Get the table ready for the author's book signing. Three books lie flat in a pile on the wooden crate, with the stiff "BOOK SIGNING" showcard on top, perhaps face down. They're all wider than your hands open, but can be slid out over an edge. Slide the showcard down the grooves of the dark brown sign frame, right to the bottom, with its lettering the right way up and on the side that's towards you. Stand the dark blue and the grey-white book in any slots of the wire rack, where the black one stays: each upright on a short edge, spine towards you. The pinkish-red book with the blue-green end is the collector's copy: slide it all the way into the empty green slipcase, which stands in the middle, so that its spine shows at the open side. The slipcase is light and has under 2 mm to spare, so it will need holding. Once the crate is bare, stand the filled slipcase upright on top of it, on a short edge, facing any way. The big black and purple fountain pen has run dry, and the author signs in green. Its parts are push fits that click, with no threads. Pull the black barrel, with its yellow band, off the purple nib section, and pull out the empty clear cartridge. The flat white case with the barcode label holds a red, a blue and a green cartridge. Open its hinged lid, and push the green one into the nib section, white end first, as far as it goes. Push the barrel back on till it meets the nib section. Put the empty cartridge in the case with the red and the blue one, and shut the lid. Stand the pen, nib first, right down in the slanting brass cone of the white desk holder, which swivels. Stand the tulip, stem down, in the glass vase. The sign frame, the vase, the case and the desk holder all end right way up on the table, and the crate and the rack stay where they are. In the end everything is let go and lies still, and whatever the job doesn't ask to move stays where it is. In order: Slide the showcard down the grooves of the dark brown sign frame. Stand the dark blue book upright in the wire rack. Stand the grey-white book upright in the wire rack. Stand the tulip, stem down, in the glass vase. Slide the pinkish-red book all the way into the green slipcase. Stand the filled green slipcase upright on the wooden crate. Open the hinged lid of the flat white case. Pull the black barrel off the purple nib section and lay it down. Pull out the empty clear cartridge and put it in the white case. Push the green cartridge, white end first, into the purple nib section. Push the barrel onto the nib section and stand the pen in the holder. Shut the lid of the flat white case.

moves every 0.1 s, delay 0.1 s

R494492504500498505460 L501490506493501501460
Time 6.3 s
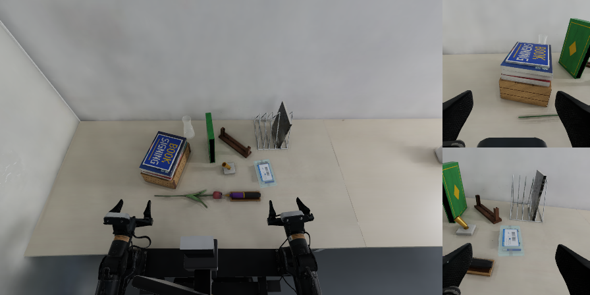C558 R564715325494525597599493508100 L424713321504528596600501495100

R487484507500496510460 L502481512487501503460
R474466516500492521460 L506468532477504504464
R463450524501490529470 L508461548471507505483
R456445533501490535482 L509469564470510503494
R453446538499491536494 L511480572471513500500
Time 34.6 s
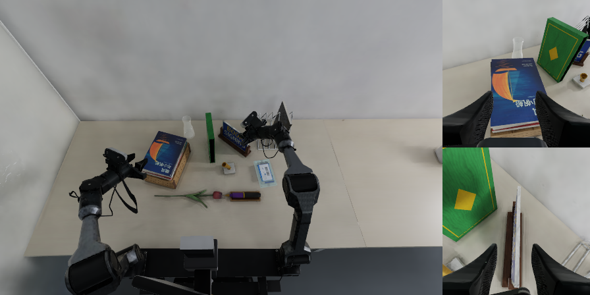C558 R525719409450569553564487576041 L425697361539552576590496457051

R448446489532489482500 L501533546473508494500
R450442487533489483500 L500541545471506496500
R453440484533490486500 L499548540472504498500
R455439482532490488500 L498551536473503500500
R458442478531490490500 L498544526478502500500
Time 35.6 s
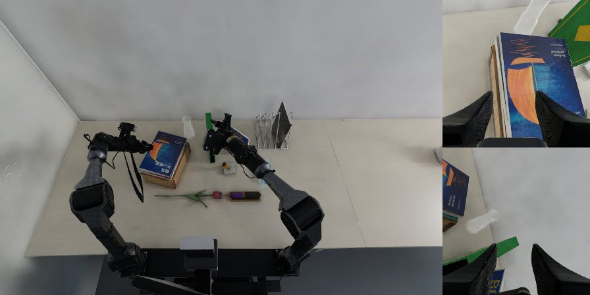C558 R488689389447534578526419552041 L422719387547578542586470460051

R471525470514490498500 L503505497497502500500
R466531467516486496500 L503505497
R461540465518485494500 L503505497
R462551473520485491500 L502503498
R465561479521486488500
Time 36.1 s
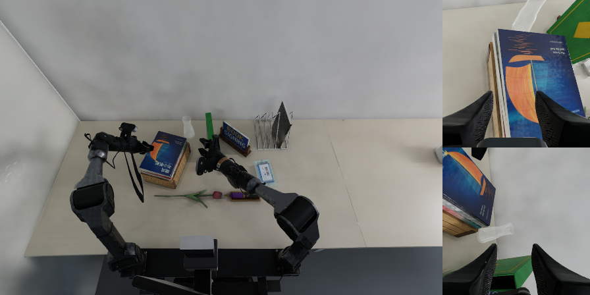C558 R479703377438524575514410541041 L423720386547579539586469459051

R469564477522485487500
R471564473522484488500
R477550473519486491500
R482537475515488494500
R488519484510493498500
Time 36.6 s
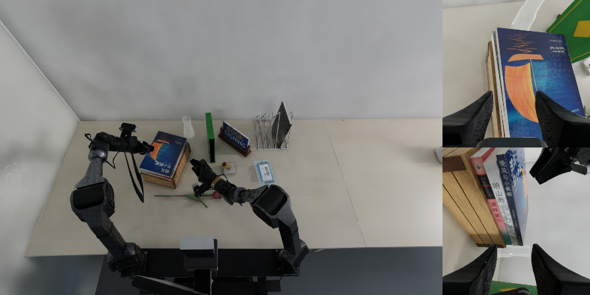C558 R470730367427517566490402515041 L423720386547579539586469459051

R492507491506496500500
R495502495503498501500
R496502496
R496502496
R496503496
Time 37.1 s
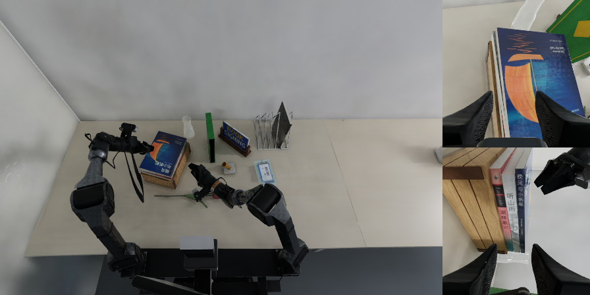C558 R468731365426515565490401510041 L423720386547579539586469459051

R497503496
R498502498
hold
hold
hold
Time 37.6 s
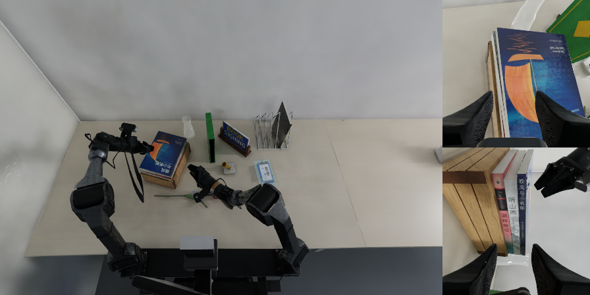C558 R468732365425514564490401510041 L423720386548579539586469459051

hold
L501502500
L501504500500499500500
L502508499
L503512499500498500500
L503513500
L502510502
L500507503
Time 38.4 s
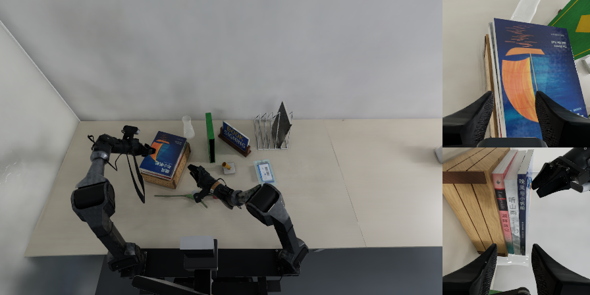C558 R468732365425514564490401510041 L424724384547580538586468460051

L500505503
L500503502
L500502502
L501501502
L503500501
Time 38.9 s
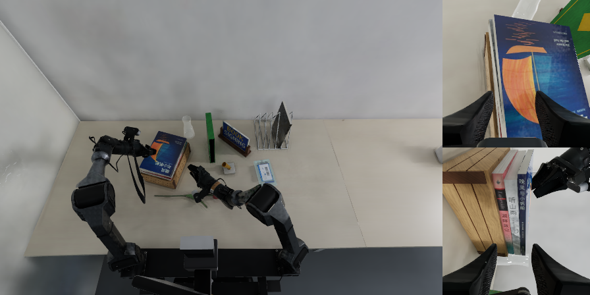C558 R468732365425514564490401510041 L424725384547580538586468460051

L507500500
L511500499
L514498498
L516496497
L518495496
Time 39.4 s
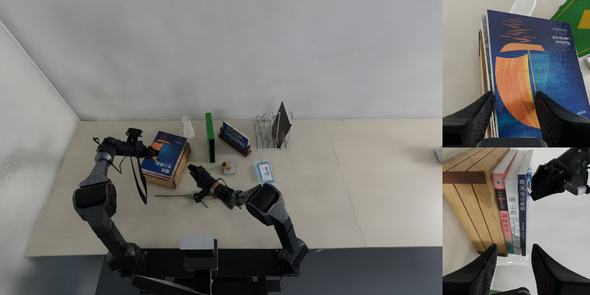C558 R468732365425514564490401510041 L428727384546580538586470460051

L521496494
L522496493
L520496494
L516496496
L514496496
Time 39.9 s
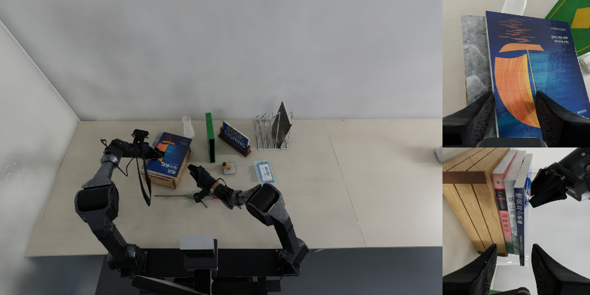C558 R468732365425514564490401510041 L434727382546580539586470459051

L512496496
L512496496
L512496496
L512497496
L512497496
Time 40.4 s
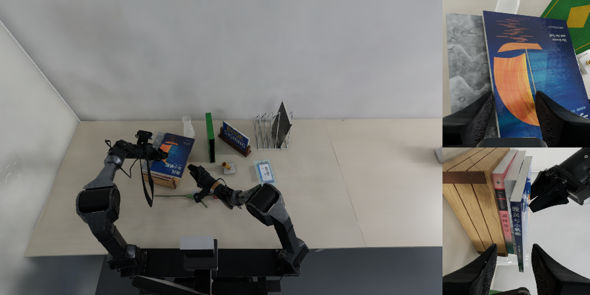C558 R468732365425514564490401510041 L438727381546580538586470459051

L509497497
L506496498
L504496498
L503496498
L503496498
L503496498
L503497499
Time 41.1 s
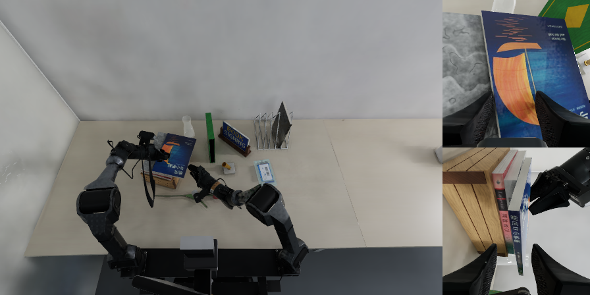C558 R468732365425514564490401510041 L440727380546580539586469460051

L502497500
L501498500
hold
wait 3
R498500503501503501500 L497496501501499499500
R497500505501506502500 L495493502
